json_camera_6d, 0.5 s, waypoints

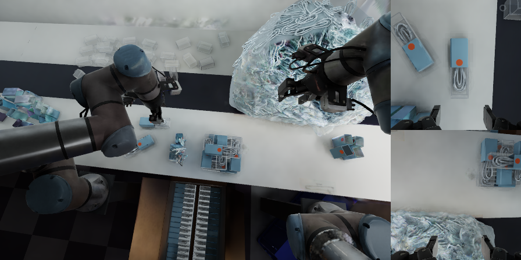R 302 -99 539, -7 19 98, -99 -13 -5, 62. L -134 -69 686, 6 31 95, 9 -95 30, 62. Camera 754, -6 -31 -95
{"right": {"position": [0.302, -0.099, 0.539], "rotation": [-0.118, 0.974, -0.193, -0.990, -0.130, -0.046], "gripper": 0.062}, "left": {"position": [-0.134, -0.069, 0.686], "rotation": [-0.995, -0.065, 0.080, 0.086, -0.949, 0.305], "gripper": 0.062}}

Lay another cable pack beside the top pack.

{"right": {"position": [0.302, -0.099, 0.539], "rotation": [-0.118, 0.974, -0.192, -0.990, -0.130, -0.047], "gripper": 0.063}, "left": {"position": [-0.207, -0.049, 0.761], "rotation": [-0.995, -0.058, 0.076, 0.079, -0.949, 0.306], "gripper": 0.063}}
